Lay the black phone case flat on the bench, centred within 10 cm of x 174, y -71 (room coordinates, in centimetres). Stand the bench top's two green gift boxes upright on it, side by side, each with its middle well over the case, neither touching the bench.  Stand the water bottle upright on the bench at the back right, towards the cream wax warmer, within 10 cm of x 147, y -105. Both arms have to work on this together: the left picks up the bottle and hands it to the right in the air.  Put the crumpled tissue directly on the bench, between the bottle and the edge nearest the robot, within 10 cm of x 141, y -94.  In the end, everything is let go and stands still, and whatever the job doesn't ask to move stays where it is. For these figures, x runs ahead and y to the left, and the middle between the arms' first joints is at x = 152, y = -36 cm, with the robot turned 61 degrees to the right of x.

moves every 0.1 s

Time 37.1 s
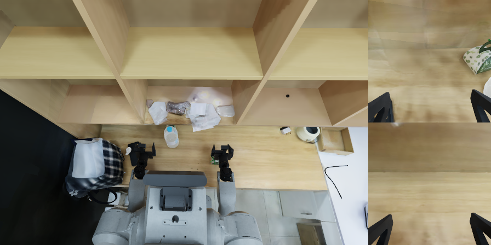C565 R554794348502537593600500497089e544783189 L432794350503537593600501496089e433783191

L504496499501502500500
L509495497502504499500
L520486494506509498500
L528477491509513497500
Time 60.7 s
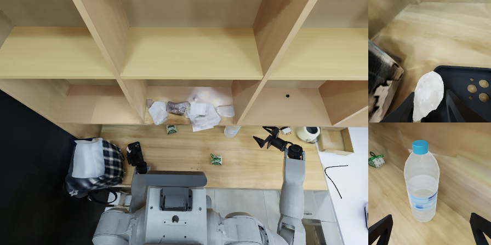C565 R605764358435534568572499569089e614764217 L399812345444546569583527549034e433787199

L545477512502522500490
L556489516501524500490
L568498521500527500490
L568498522501527500490
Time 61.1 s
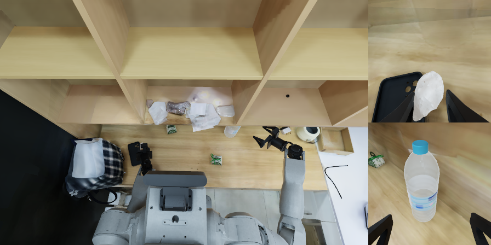C565 R605764358435534568572499569089e614764217 L420809349468546583594525523034e422785197

L566496524502527501490
L565496525502526501490
L566496525502526500490
L567495526502527500490
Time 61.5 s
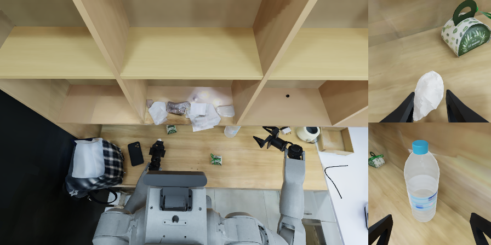C565 R605764358435534568572499569089e614764217 L453809358505546588595524481034e409786209

L567495526503527500490
L566495527503526500490
L566495524503526500490
L566494521502526500490
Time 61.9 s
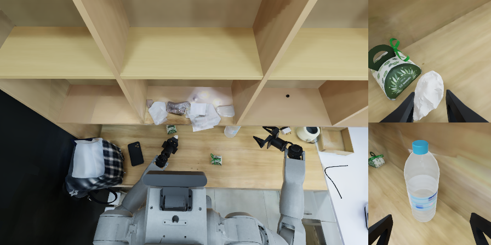C565 R605764358435534568572499569089e614764217 L481810364538545581582524448034e403787227

L542494515502516500490
L541494513500514501490
L530498505498510501490
L544497505497514502490
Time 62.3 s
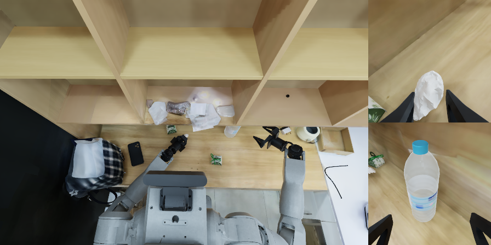C565 R605764358435534568572499569089e614764217 L496810366552547571570524432034e403788241

L533496504498510501490
L548494505497515502490
L564496502495519503490
L577497501493524504490e530497559
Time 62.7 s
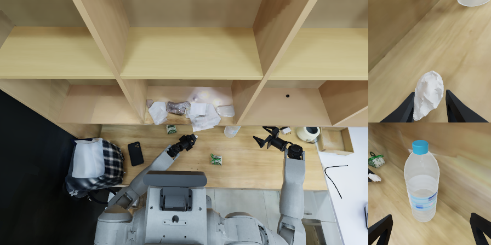C565 R605764358435534568572499569089e614764217 L514812365564554554553521418034e408787254

L583490503494525503490e538494564
L584489502494526503490e541489567
L585491499493527504490e545483571
L585494494493526505490e550480566
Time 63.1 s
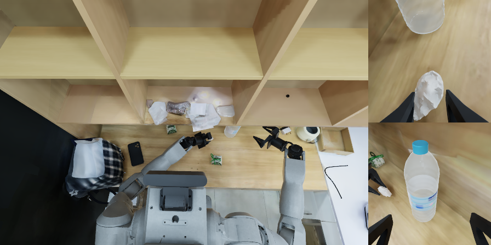C565 R605764358435534568572499569089e614764217 L540811363574561529525514404034e421784274

L587493490494525506490e557477562
L584491484496523506490e558478552
L578489479497520506490e556479542
L558492482498515504490
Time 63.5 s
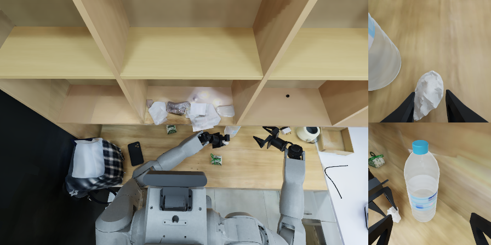C565 R605764358435534568572499569089e614764217 L564812356573569506500509400033e437778289

L538497489499510502490
L520511494500505502490
L511522499
L509519498
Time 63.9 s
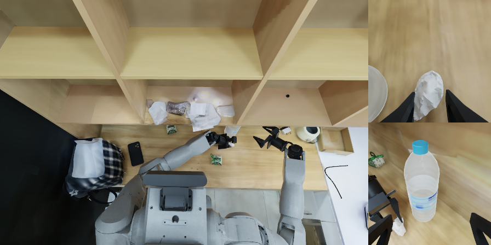C565 R605764358435534568572499569089e614764217 L575816354570571500492508401033e446775293

L508516496
L507506496
L505502496
L502501497
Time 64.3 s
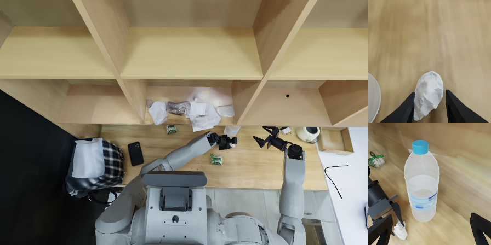C565 R605764358435534568572499569089e614764217 L577818353571570499491508401033e448775292

L502501497
L501501497
L501501497
L501501498
L502501497
L502500497
L501501497
L502501497
L502501497
L502501497
L501501498
L501501497
L501501498
L501501498
L501501498
L500501498
L501501498
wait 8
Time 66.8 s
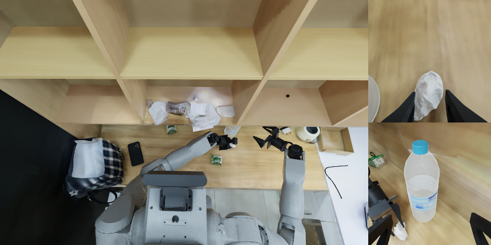C565 R605764358435534568572499569089e614764217 L577818353571570499491509401033e449775292

L499500500499500500530
L499500500499500500530
L495493500500500500525
L492483502500499499506
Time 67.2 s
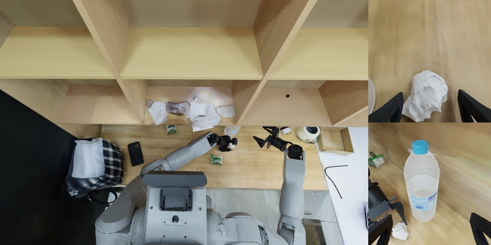C565 R605764358435534568572499569089e614764217 L576818352571571499491507401060e447775292

R496506496499499500500 L480469506
R492511492499496499500 L469462509
R481524481498490496500 L451470522502490496521
R472536473498485494500 L439483533503482493521
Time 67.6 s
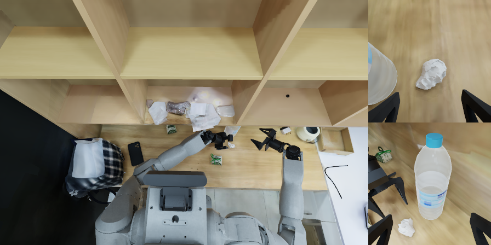C565 R600769354430536562565498576089e614764215 L565804357574567505498510400074e437777290

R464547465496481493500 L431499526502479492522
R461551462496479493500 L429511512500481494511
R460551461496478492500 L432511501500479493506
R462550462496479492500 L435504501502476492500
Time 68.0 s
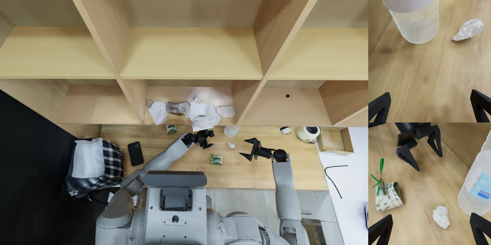C565 R583789339419546537540497592089e616761211 L539808364575560527527510404088e420784274

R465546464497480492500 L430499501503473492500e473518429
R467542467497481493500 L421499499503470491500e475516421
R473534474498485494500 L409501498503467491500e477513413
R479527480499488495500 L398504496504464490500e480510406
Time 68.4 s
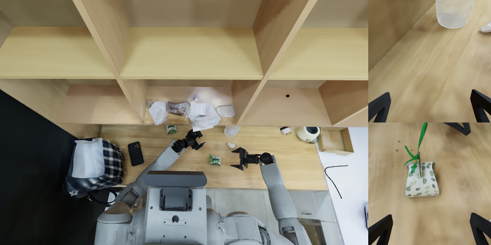C565 R570806326417554515518500598089e618759211 L523807365571554546549510413088e415788257

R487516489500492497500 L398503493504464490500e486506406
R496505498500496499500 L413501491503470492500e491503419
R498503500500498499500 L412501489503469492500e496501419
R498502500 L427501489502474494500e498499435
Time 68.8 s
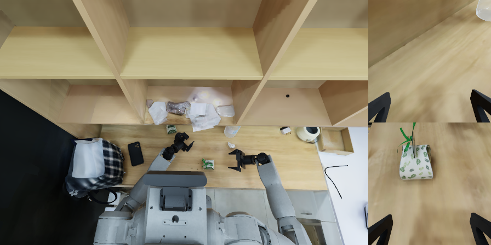C565 R566809324418556509510500599089e618759212 L498808365557547568574507433088e412790235

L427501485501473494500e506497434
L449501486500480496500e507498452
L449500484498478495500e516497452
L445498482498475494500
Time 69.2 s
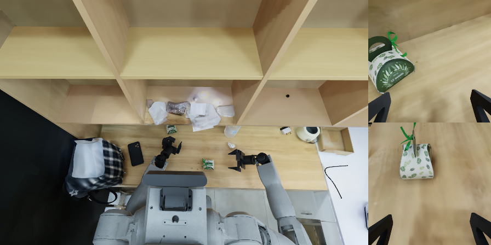C565 R566810323418557508510500599089e618759212 L475809361535545582591503459088e415789216

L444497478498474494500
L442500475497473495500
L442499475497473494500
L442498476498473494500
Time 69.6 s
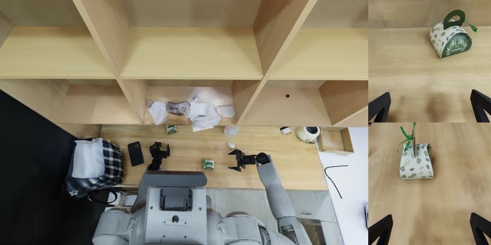C565 R566810324418557508510500599089e618759212 L451809353506547588600497495088e427786199

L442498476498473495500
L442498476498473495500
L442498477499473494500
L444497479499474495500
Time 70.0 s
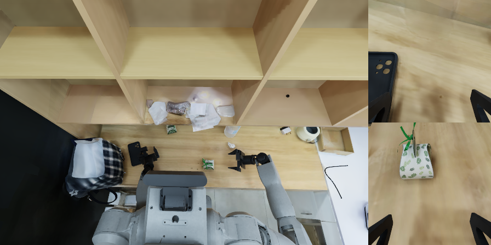C565 R566810324418557508510500600089e618759212 L427810344476551583594492532088e441783190

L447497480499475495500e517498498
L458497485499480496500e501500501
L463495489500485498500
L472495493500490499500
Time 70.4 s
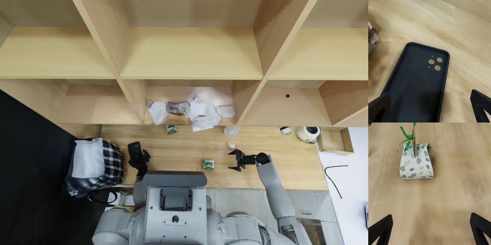C565 R566810324418557508510500600089e618759212 L411811337458554573583489555088e445782189

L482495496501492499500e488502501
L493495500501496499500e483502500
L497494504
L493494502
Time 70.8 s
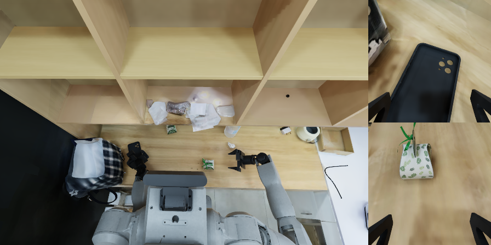C565 R566810324418557508510500600089e618759212 L409811336456555571580488559088e442782189

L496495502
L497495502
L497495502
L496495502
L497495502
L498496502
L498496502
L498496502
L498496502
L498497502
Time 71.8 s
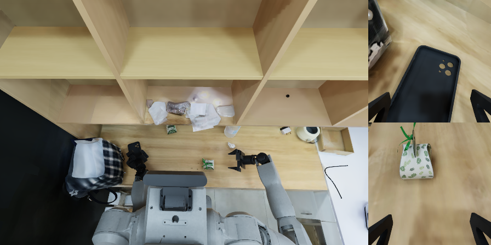C565 R566810324418557508510500600089e618759212 L409810337456554571580488559088e442782190

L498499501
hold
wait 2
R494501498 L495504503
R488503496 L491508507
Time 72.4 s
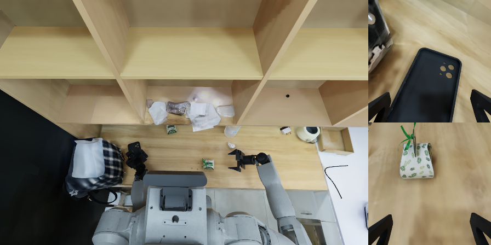C565 R565810323418557508510500600089e618760212 L407810337455554571579487560088e441783191

R477506493 L486512512e480506511
R467507490500499501500 L485516515e476507513
R468506491 L485512513
R469506492 L490510508
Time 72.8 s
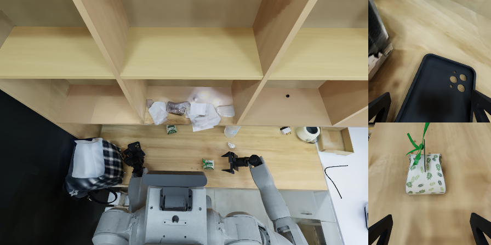C565 R554813320418557506508500600089e615762211 L401815342454554571579488560088e435785195

R468507492 L497511505
R471505493 L499510503
R471506494 L502511501500502500500e490500499
R472508498 L504510501500503500500e487499498
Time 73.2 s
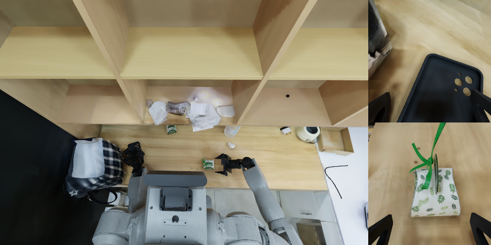C565 R544816318418557507508500600089e611765210 L400818343455553572580487559088e434785196

R471509502 L510507501498508499500
R470508503 L514504501496511498500
R478506504 L518503500496513498500
R486504504 L519502500496513498500
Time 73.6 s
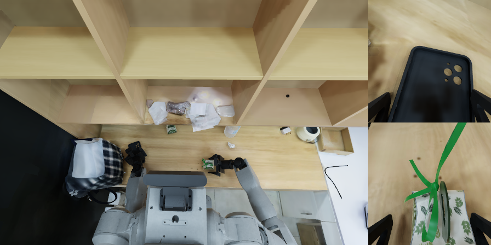C565 R533819318418557506508500600089e607769211 L405820344466557575587488548088e427785195

R494501502500500500460 L519502499496513498500
R498499502500500500460 L518501500496513498500
R500499501500500500460 L512501500498508499500
R500500501500501500477 L510501500498505501500
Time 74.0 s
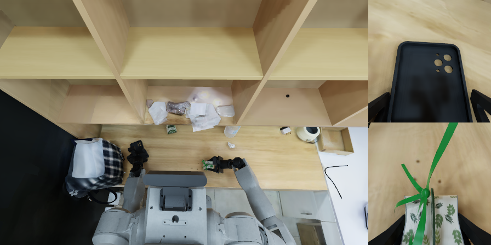C565 R532819318418557506507500600056e606770212 L411820344477561576592488537089e420784194

R500500501500501500478 L511502500497504502500
R500501500500500500478 L511502501497504502500
R500501500500500500478 L508502502498502503500
L507501503499501504500
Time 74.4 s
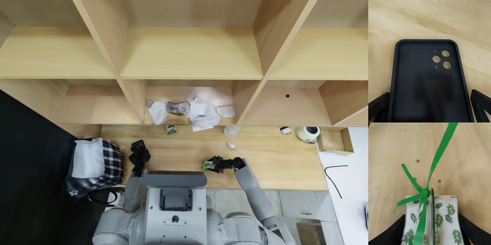C565 R532819318418557506507500600056e606770212 L414820345478562575594492534089e420784195

L509501503498501505500
L506502502498501503500
L505502502499500503500
L506502502498500504500
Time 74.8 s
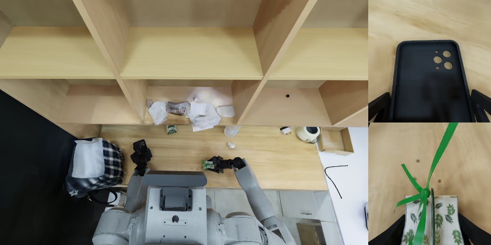C565 R532819318418557506507500600056e606770212 L416820345474562574594498534089e420785197

L505502501498500503473
L503502501499501501473
L501501500500500500476
L500501499500500500476
L501501499500500500476
L501502499
hold
L501501499
L501501499
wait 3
R500492500500501500490 L501494499500502500490
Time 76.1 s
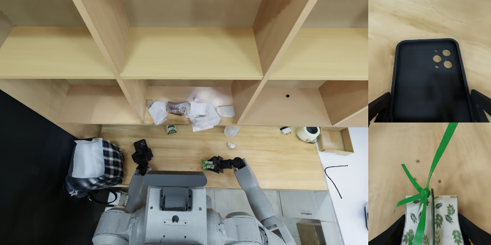C565 R532819318418557506508500600056e606770212 L417820346474562574594500533087e420785198

R500485500 L501486500500503500490
R491480503500503500490 L510482500500506500490
R480480503500504500490 L520478500501509500490
R470487505500504500490 L540487499500512500490
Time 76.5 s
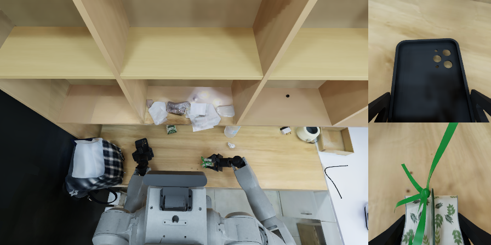C565 R529813321419558511513500599056e605771212 L422814346479562576597501526087e418784197

R462494507500503501490 L559496498500514500490
R468498506500502501490 L571500498500515499490
R481495509502502501490 L571499499500515499490
R493496506 L568498501500514500490e496505516
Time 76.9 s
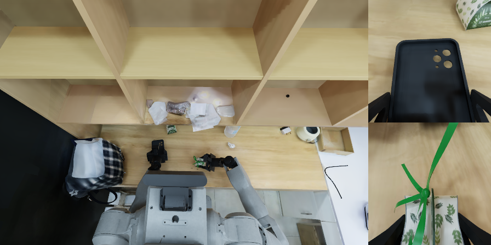C565 R518813322419557513516500599056e599775213 L451813343496563578600499505087e418785199

R498499502 L567497502501514501490e497506519
R500499501 L556498502501513501490
L547499502501511501490
L534502502500508500490
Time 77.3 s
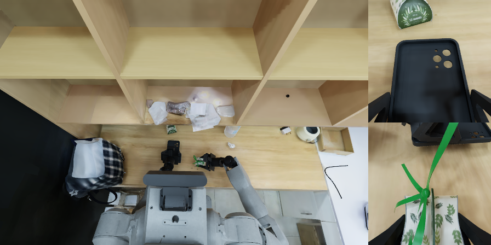C565 R518813322419557513516500599056e599775213 L475813342510562578599500487087e418787204

L523505503500505500490
L512510502
L507514501e495501506
L504515500e493500505
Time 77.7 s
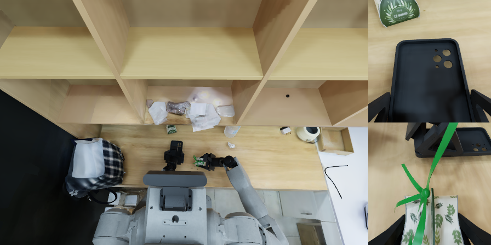C565 R518813322419557513516500599056e599775213 L479818343512563577599500485087e418788207

L502513500
L498507501
L498502501
hold
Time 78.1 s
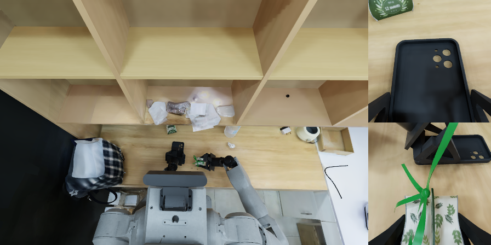C565 R518812322419557513516500599056e599775213 L480820342513563577599500484087e417788208

hold
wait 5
L500500500500500500514
hold
L500494500
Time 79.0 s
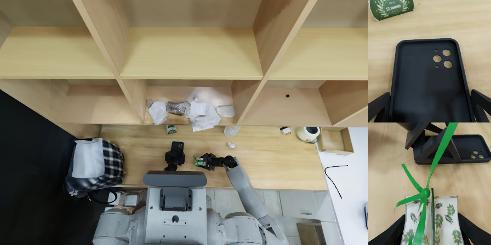C565 R518812322419557513516500599056e599775213 L480820342512563577599500484088e417788208

L500488500
L499481504
L499475508501498500500
L495480523502492500500
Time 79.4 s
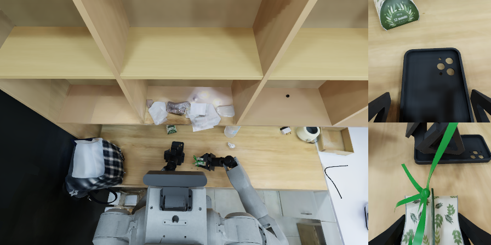C565 R518812322419557513516500599056e599775213 L478814345510562577599501486089e418788210

L493486536504487499500e529509523
L494489544504484499500e538510529
L493491545503485499500
L494491539503487499500
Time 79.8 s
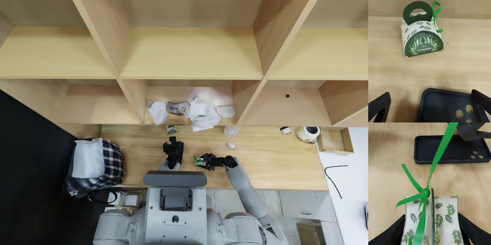C565 R518812322419557513516500599056e599775213 L474810360494559580600502506089e431791219

L498491532503490499500
L499495520502493499500e529501512
L499498512501495499500e524500505
L502500504
